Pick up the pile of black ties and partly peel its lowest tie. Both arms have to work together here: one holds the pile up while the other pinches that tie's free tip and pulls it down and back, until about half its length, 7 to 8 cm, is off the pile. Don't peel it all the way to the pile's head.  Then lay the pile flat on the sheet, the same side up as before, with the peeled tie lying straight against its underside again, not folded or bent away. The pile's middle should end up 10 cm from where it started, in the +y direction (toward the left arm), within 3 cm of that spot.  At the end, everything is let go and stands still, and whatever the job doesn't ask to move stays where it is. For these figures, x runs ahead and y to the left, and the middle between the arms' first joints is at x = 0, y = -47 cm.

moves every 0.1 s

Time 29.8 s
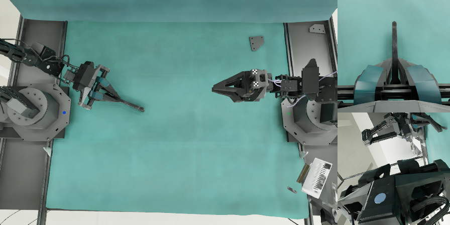C577 R530640298400499501499600500018 L456688302579552467462498407007

R501506499 L497511503
R501507499 L498509504
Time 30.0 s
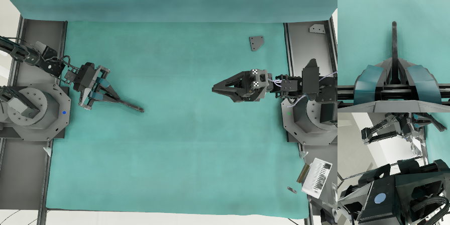C577 R530640298400500501500600500018 L456690302578553466461498408007

R501507500 L499508504
R501506499 L499508504
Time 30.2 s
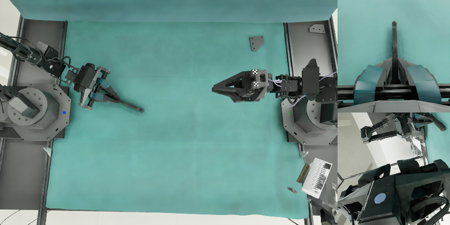C577 R530640298400500501500600500018 L456692302578553466461498408007

R501507499 L499508504
R500507499 L499508504
